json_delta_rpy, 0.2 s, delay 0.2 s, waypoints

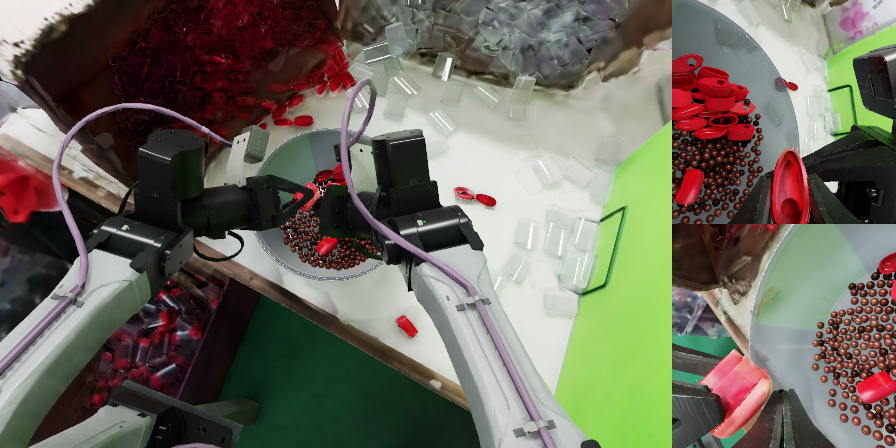R 368 105 175, 14 72 -68, 42 -66 -62, 0. L 366 132 201, 61 -64 -46, -9 -64 76, 18. Camera 153 1 752, 32 12 -94, 33 -94 -1

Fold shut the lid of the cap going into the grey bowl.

{"right": {"position": {"x": 1.2, "y": 2.5, "z": 14.0}, "rotation": {"roll": 0.8, "pitch": -1.9, "yaw": -0.7}}, "left": {"position": {"x": 0.0, "y": 0.5, "z": -0.9}, "rotation": {"roll": 0.0, "pitch": 0.0, "yaw": 0.4}, "grip": 0.12}}
